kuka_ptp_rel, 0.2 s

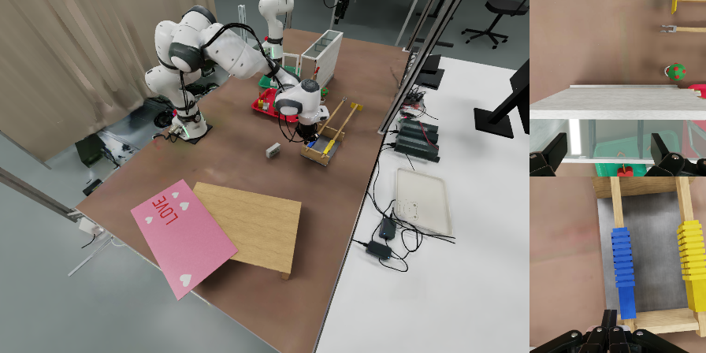R joints -25 38 38 -106 -18 140 -61, 641 -375 86, 3 18 -98, 99 -15 0, 2. L joints -48 2 22 -99 0 100 -22, 519 291 403, -1 1 -100, -4 -100 -1, 87. Camera 846 -1158 864, -30 51 -81, 87 48 -2

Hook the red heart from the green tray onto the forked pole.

R: PTP_REL {A1 -6.84, A2 3.81, A3 5.58, A4 -0.72, A5 7.42, A6 3.16, A7 -9.68}
R: GRIP(40.0)
L: GRIP(87.6)
